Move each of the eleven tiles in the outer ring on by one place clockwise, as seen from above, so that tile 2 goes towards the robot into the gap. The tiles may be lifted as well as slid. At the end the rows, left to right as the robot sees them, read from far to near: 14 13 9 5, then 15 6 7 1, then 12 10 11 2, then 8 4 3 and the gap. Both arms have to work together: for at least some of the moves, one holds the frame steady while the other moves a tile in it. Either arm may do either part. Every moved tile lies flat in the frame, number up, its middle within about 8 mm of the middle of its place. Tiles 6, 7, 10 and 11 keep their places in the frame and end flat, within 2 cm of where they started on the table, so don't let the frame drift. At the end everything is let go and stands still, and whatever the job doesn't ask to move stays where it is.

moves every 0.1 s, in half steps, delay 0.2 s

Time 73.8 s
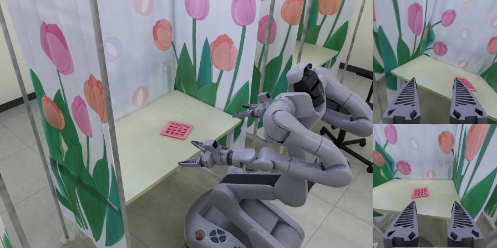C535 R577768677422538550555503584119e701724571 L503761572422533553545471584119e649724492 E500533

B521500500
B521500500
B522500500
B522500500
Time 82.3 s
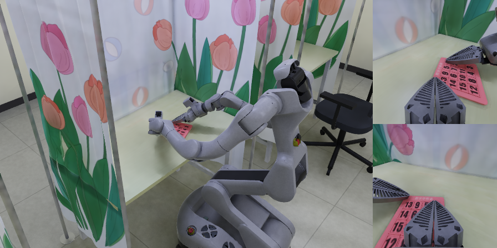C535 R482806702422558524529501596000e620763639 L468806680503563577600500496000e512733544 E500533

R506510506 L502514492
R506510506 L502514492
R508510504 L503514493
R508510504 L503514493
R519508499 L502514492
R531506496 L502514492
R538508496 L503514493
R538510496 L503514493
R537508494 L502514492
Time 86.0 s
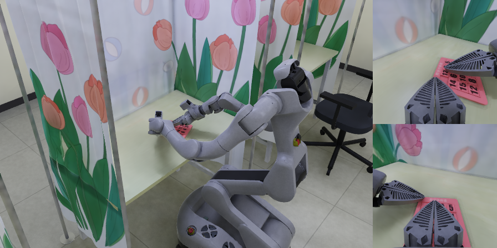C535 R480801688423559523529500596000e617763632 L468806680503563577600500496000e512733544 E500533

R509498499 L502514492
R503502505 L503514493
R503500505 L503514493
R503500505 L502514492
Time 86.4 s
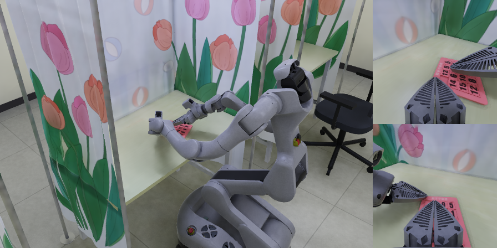C535 R482799686423559524530500596000e620764630 L468806680503563577600500496000e512733544 E500533

R502500506 L502514492
R501500504 L503514493
R501500504 L503514493
L502514492
L502514492
L503514493
L503514493
R521508481 L502514492
R542514459 L502514492
R536518461 L503514493
R539520461 L503514493
R546518454 L502514492
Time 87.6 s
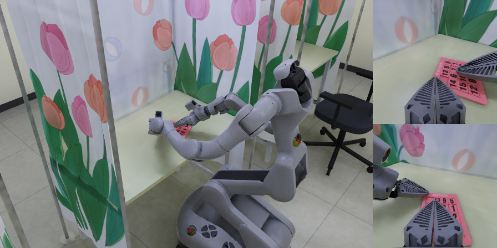C535 R487801681423559524530500595000e626765626 L468806680503563577600500496000e512733544 E500533

R542518455 L502514492
R527518472 L503514493
R516520484 L503514493
R508516490 L502514492
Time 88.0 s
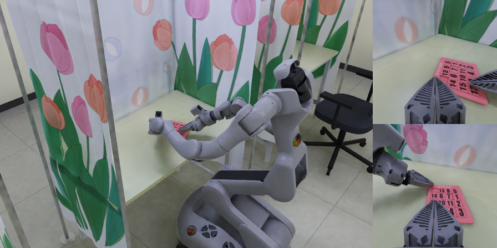C535 R495804674423559524530500595000e633765621 L468806680503563577600500496000e512733544 E500533

R503514493 L502514492
R487508502 L503514493
R476506507 L503514493
R471506507 L502514492
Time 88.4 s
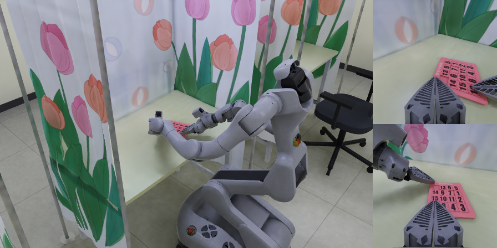C535 R495806673423559524530500595000e635765620 L468806680503563577600500496000e512733544 E500533

R471506507 L502514492
R470506509 L503514493
R470504509 L503514493
R482498505 L502514492
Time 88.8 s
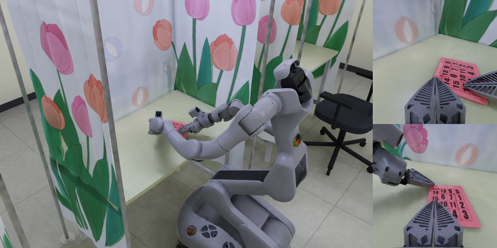C535 R489806675423559524530500595000e630765621 L468806680503563577600500496000e512733544 E500533

R493492500 L502514492
R511488512 L503514493
R525482529 L503514493
R539490544 L502514492
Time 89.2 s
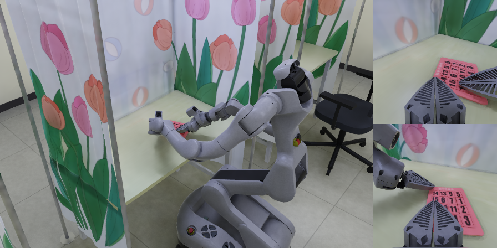C535 R488805677423559524530500595000e628765624 L468806680503563577600500496000e512733544 E500533

R545500545 L502514492
R540506538 L503514493
R540506538 L503514493
R544506543 L502514492
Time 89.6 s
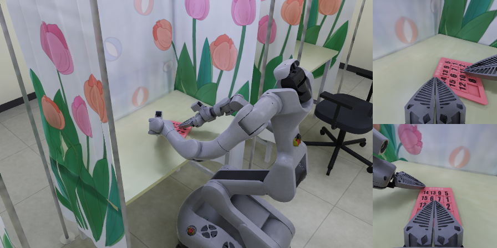C535 R496803687423559525531499595000e633766628 L468806680503563577600500496000e512733544 E500533

R532504534 L502514492
R517508515 L503514493
R509510506 L503514493
R506514501 L502514492
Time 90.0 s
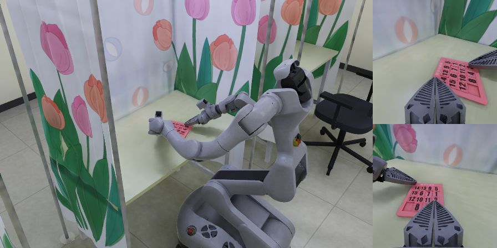C535 R503805695424559525530499595000e637766632 L468806680503563577600500496000e512733544 E500533

R504516495 L502514492
R497510481 L502514492
R494508466 L503514493
R490506456 L503514493
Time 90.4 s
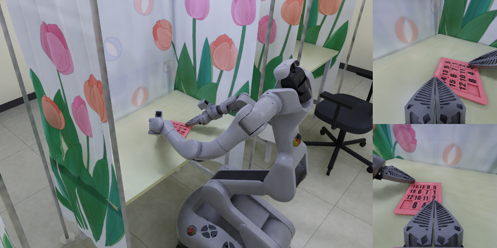C535 R504806696423559525530499595000e639766631 L468806680503563577600500496000e512733544 E500533

R491508458 L502514492
R490508461 L502514492
R490508461 L502514492
R495500475 L503514493
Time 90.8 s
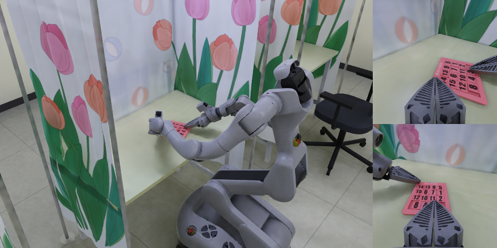C535 R502806688423558525530499595000e639766628 L468806680503563577600500496000e512733544 E500533

R498494487 L503514493
R506482491 L502498492
R509470492 L502480492
R520460491 L499460481
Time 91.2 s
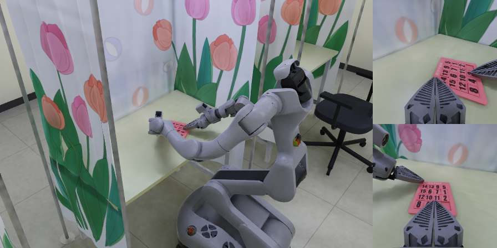C535 R502805685423559524530499595000e639766626 L469806680503564577600500496000e512733543 E500533

R533458488 L497444471
R520476487 L499468477
R505496489 L502494489
R500502493 L505502497
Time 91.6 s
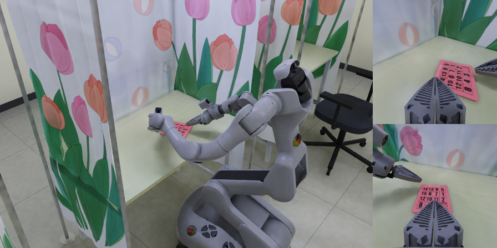C535 R506797684423559525531499595000e640766626 L468798676502564576600501497000e511732540 E500533

R499502491 L503502498
R499502491 L503502498
R497500492 L503500498
R499500496
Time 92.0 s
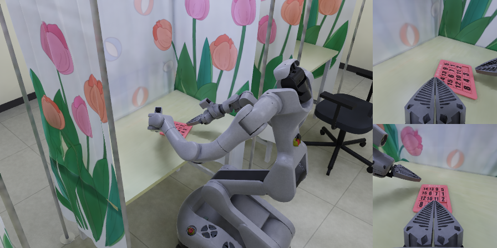C535 R506797684423559525530499595000e640766626 L468798676502565576600501497000e511732539 E500533

hold
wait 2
R508486497501500504540 L500486490504500499540
R518470495502500511540 L499470481510500500540
R525454490505500514540 L500460471513500501540
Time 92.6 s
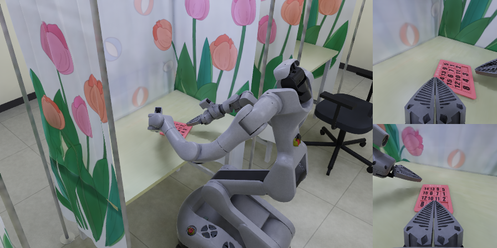C535 R507796683423558524530500595012e642766625 L468796675503563577600500497013e511732537 E500533

R530450487505500514540 L502454467514502500540
R531446489505498514540 L501454466514502500540
R531446489505498514538 L501454466514500500539
R519470492504500509523 L504476481507500500523
